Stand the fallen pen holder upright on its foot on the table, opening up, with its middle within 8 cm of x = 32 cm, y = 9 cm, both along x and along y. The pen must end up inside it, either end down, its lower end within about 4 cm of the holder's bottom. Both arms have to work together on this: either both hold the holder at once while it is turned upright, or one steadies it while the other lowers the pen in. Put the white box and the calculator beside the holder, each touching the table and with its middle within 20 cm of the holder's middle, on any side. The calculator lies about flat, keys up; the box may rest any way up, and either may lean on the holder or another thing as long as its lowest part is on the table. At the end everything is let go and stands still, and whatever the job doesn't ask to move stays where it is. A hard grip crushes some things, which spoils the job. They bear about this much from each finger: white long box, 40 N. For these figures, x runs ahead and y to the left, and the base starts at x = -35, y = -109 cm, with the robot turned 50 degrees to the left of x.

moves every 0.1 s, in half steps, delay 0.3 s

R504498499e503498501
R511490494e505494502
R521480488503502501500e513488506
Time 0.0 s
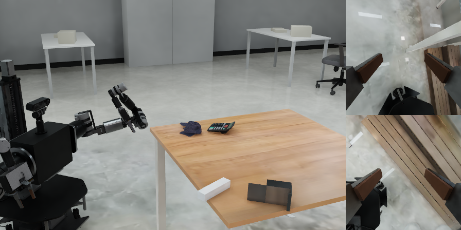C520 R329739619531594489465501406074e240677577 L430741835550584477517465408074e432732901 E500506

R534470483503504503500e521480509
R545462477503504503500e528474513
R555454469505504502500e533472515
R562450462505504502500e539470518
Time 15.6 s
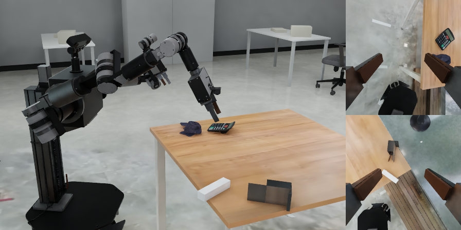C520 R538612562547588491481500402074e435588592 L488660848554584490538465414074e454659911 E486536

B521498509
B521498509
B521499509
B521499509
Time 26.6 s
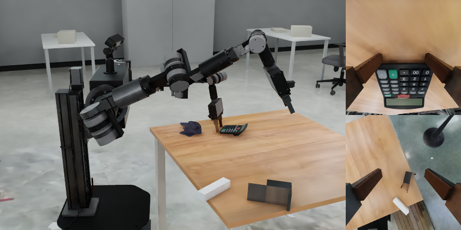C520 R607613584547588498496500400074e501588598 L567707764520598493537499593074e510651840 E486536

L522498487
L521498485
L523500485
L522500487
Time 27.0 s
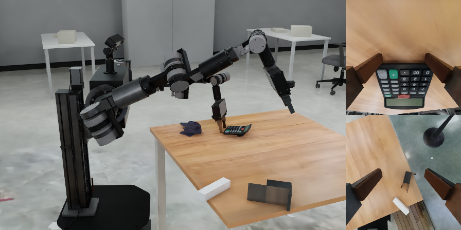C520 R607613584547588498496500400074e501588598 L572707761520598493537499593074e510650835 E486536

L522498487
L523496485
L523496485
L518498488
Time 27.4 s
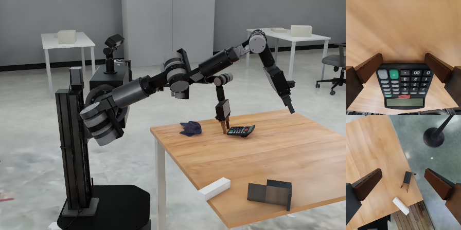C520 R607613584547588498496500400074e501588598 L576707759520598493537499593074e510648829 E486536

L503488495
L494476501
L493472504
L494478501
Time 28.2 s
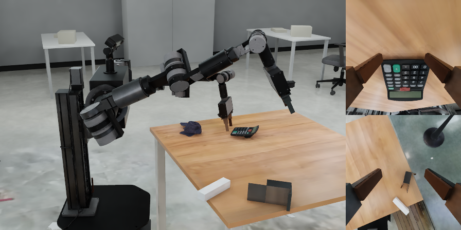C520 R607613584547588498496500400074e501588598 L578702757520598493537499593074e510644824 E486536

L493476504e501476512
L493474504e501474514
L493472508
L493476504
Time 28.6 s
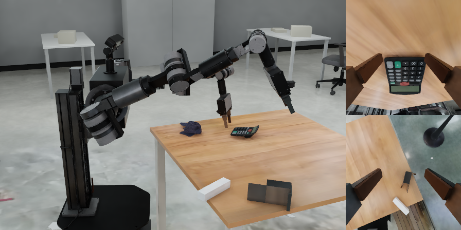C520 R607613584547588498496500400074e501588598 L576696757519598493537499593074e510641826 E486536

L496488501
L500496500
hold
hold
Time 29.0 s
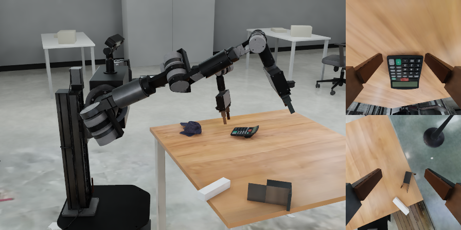C520 R607613584547588498496500400074e501588598 L575692758520598493537499593074e510637828 E486536

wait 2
L502498500e500500502
L507496496499504496500e501498504
L514496491498508492500e500496508
L524494487497512488500e500494508
L529490481497516484500e501492512
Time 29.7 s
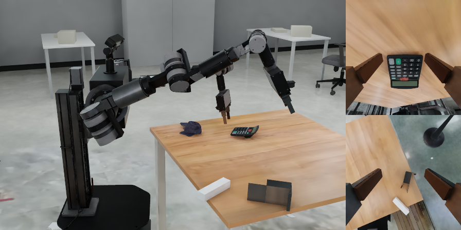C520 R607613584547588498496500400074e501588598 L576691758521598492538499592074e510637828 E486536

L534486478496518480500e501490514
L538484475495520477500e501490514
L541480471496524474500e501488516
L542478466498526472500e499484515
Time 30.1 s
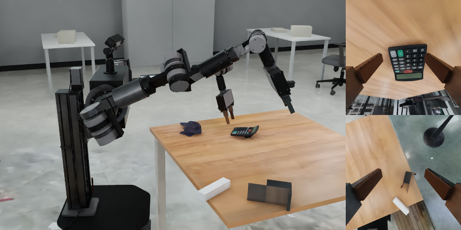C520 R607613584547588498496500400074e501588598 L581690754529595488547497588074e510636830 E486536

L539476463498528470500e499484516
L537472461497532468500e500484520
L534470458497534466500e499484523
L528470457499534466500e498482521
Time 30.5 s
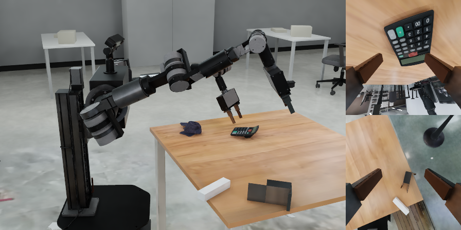C520 R607613584547588498496500400074e501588598 L590685747545586477561488578074e510633833 E486536

L521468456501534465500e498482521
L515468456500536463500e499482523
L507468456498538462500e498480527
L497470460498536462500e498480527
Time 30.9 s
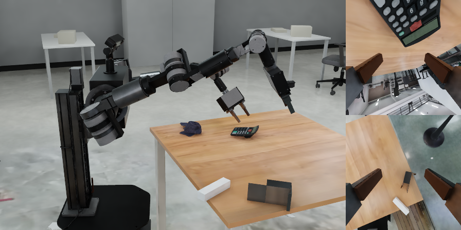C520 R607613584547588498496500400074e501588598 L596679737558572462575472560074e510630838 E486536

L490472463500534461500e497480525
L483472467500534463500e495482524
L476472473498534464500e495482526
L469474478498532462500e496482528
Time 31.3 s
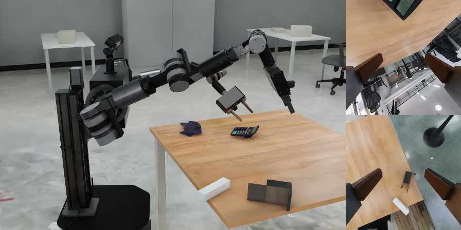C520 R607613584547588498496500400074e501588598 L596672727563553443577450539074e509626843 E486536

L464478485496530464500e495482526
L459478491494528464500e493482526
L456476497494526464500e493484526
L451476502493524467500e492466520
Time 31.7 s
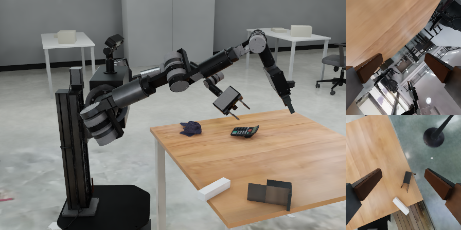C520 R607613584547588498496500400074e501588598 L590666721559533427567429522074e509623849 E486536

Re493490497 L444468508490526461500e487448517
Re491488498 L438460518487526458500e485428516
R499494504 L437458528483522459500e482392504
L452476535485514470500e486328474
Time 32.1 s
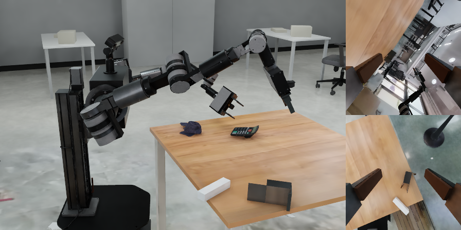C520 R607613584547588498496500400074e501588598 L582663720552519417553417515074e508629856 E486536

Re503504505 L458478534487510476500e492262453
R496492499e524532534 L462466543482508473500e497242447
R506486507e527542539 L469456556479502470500e496248446
R508496507e511524506 L492444574476494466500e494268446
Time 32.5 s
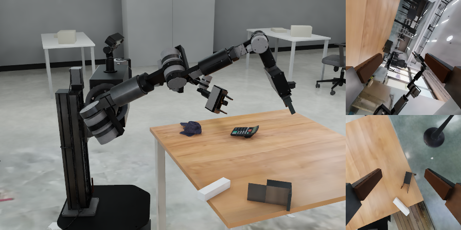C520 R607614584546589498496500400074e498584594 L569657724541500409535407515074e505645868 E486536

R505496493 L515438589479484468500e489322457
R504506518 L518454584486482472500e485410489
R504508518 L491476545490494484500e492478508
R503506512 L484486528492500490500e496498509
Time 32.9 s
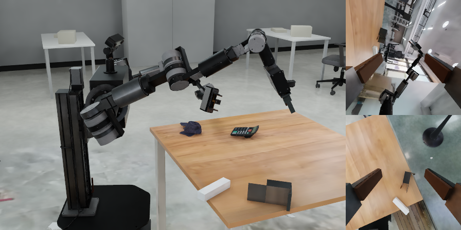C520 R607611582548588498494501400074e500587598 L559652730532483407522406525075e505623866 E486536

R502504508 L488488521494500491500e497498507
R501502504 L493492516496498493500e497498505
L496496509e498498502
Le498500500
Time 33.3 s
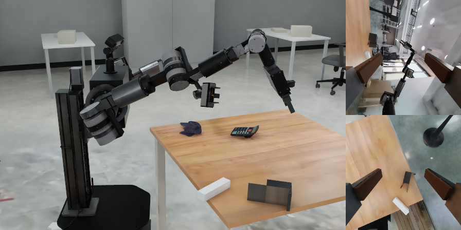C520 R607612584548588498495501400074e500587598 L557646740533471410508406533075e504613866 E486536

hold
hold
hold
hold
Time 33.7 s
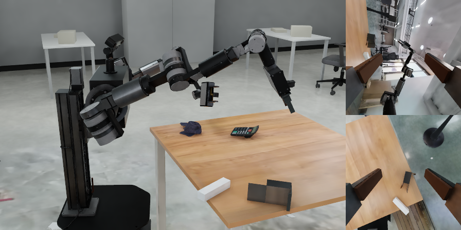C520 R607612584548588498496500400074e501588599 L557645741534470411507406534075e503613866 E486536

R500506498e500502498
R498518490498498502500e497502488
R498532480499498504500e497504478
R496546470500498508500e497510470
R490560465500496510500e498514462
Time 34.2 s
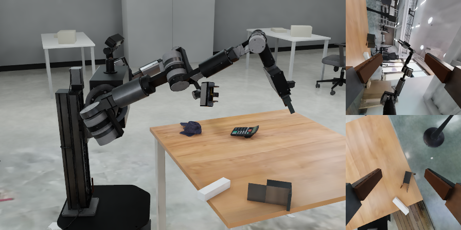C520 R607613583547588498496500400074e501588598 L557645741534470411506406534075e503613866 E486536

R486574456496496511500e489512449
R482580457499494513500e486518444
R477588460501492512500e487522441
R469598460501490512500e476518429
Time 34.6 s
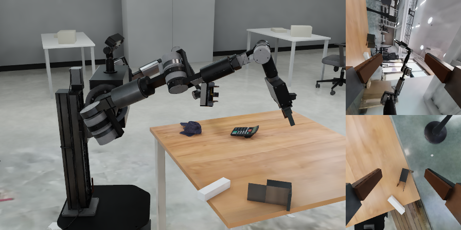C520 R605627576540592498499498400074e498589588 L557645741534470411506406534075e503613866 E486536

R459602460501488512500e470520427
R454604465501486512500e467524425
R447602475503484512500e463528424
R442598486504482507500e456530421
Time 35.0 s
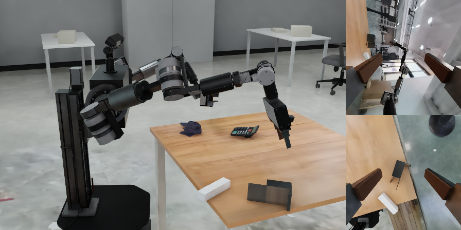C520 R600645569533594500506498400074e494593575 L557645741534470411506406534075e503613866 E486536

R437592493505480505500e448532419
R431586503505478503500e445534424
R427578512506478501500e439536427
R425568520506476499500e436536430
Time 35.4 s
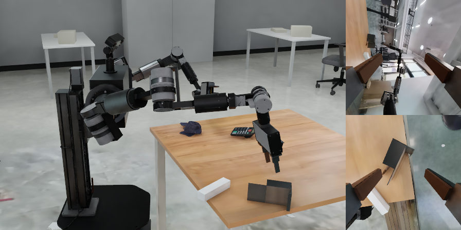C520 R587669565526596507522501402074e484599556 L557645741534470411506406534075e503613866 E486536

R426558528505476495500e433538437
R426548535507478492500e430538440
R425538539509478492500e429536446
R427528542508478490500e430536452
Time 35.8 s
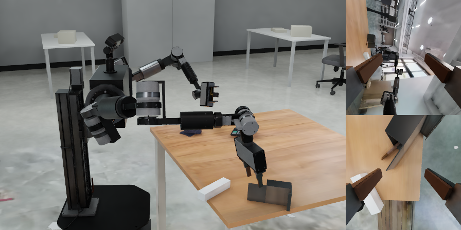C520 R571684570525596515539504408074e471607541 L557645741534470411506406534075e503613866 E486536

R430518544506480489500e431534458
R434512543505482487500e433532463
R439508542505482487500e436530469
R443502539505484487500e444528475
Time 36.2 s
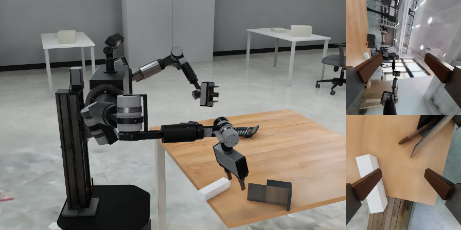C520 R556691579529593524554505416074e457615530 L557645741534470411506406534075e503613866 E486536

R448498536504486489500e449524480
R457498530504488491500e458520485
R467498526502492491500e465516489
R475496518501496494500e474510493
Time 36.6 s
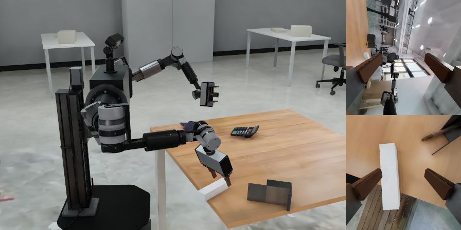C520 R543692588534589531564502424074e445620524 L557645741534470411506406534075e503613866 E486536

R486496509501498496500e485506497
R497498503e494502499
hold
hold
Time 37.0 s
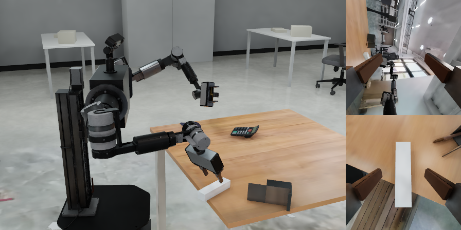C520 R538691592537587534568500427074e439623522 L557645741534470411506406534075e503613866 E486536

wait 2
R505510503
R509522504
R505516503
R503516503
R505522503500500502500
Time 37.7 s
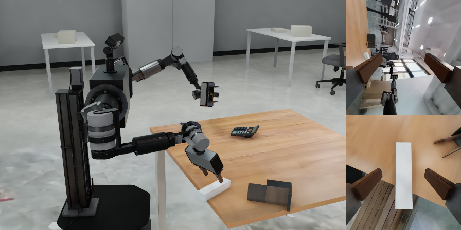C520 R539693593538586534568500426074e439623522 L557645741534470411506406534075e503613866 E486536

R502516502
R500518502
R502524502
R500526500
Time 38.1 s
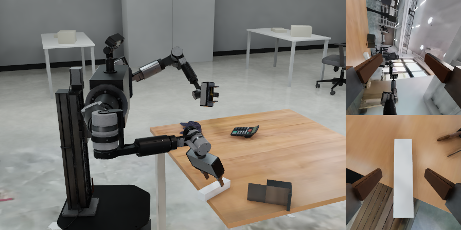C520 R540696593537586534568500426074e441623523 L557645741534470411506406534075e503613866 E486536

R500526500
R500526500
R498526500
R498518500
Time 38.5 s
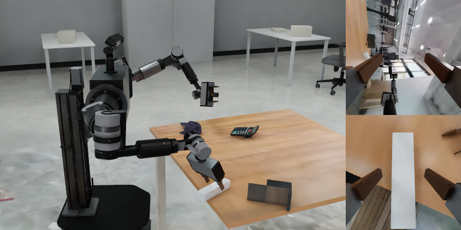C520 R540702593537586534568500426074e442624523 L557645741534470411506406534075e503613866 E486536

R498506500500498500495
R500500500500498500495
R500500500500500500492
R500500500500500500492
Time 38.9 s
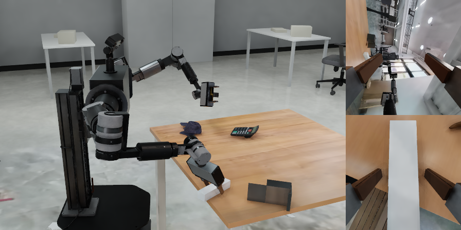C520 R540706593537586534568500427073e443625523 L557645741534470411506406534075e503613866 E486536

R500500500500500500492
R500498500500500500492
R500498500500500500492
R500500500500500500492
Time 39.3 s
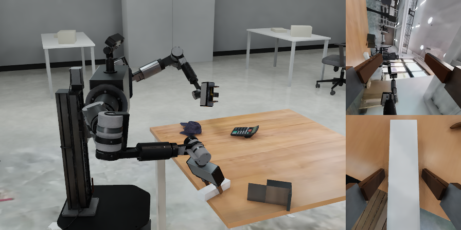C520 R540706593537586535568500427062e443625523 L557645741534470411506406534075e503613866 E486536

R500500500500500500492
R500498500500500500492
R500498500500500500492
R500500500500500500492
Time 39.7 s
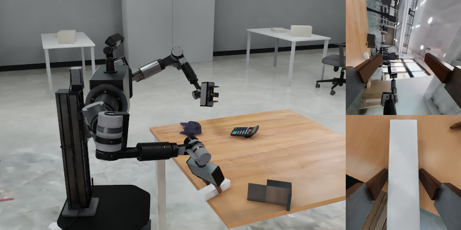C520 R540706593537586535568500427051e443625523 L557645741534470411506406534075e503613866 E486536

R500500500500500500492
R500498500500500500492
R500498500500500500492
R500500500500500500492
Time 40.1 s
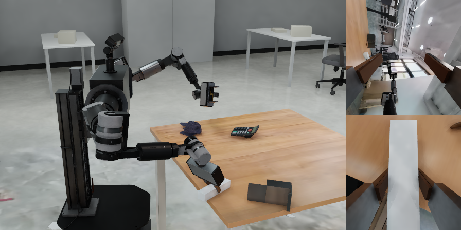C520 R540706593537586535568500427038e443625523 L557645741534470411506406534075e503613866 E486536

R500500500500500500492
R500500500500500500495
R500498500500500500495
R500486500500500500506
